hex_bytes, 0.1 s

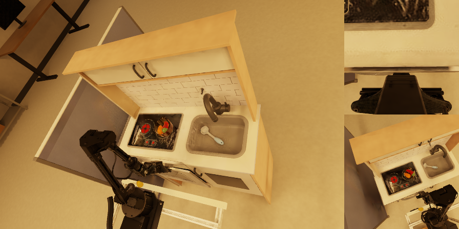R -432 777 305, 9 93 36, 95 2 -30, 0. Camera 744, -38 74 55, 89 46 0

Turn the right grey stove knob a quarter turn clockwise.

7FC81A8117E980A82EFFF
